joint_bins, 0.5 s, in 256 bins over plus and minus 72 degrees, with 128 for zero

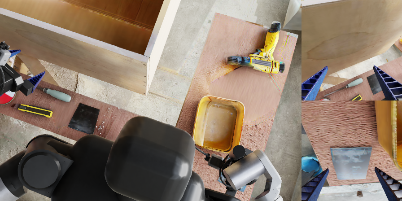R joints 5 -64 22 -141 -42 92 -123, 162 -307 32, 0 -3 -100, 99 -11 0, 103. L joints 66 50 69 -130 126 52 135, 241 415 313, 75 -31 -58, -36 -93 3, 103. Camera 37 -37 1374, 20 7 -98, 34 -94 0

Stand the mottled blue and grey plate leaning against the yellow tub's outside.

128 127 131 129 129 126 129 255 128 128 128 128 128 128 128 255
